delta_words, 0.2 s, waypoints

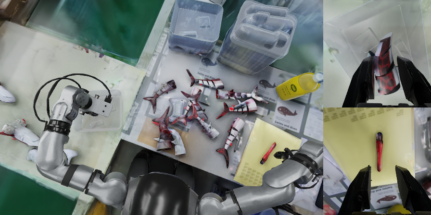R 458 743 -46, -1 100 0, -76 0 64, 34. L -233 751 141, 16 99 -6, -32 0 -95, 32. Camera 858, 2 98 20, 100 -2 0

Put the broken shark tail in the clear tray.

R right 0 cw 1 open 1 L left 2 down 71 near 11 tipnear 1 ccw 1 close 32
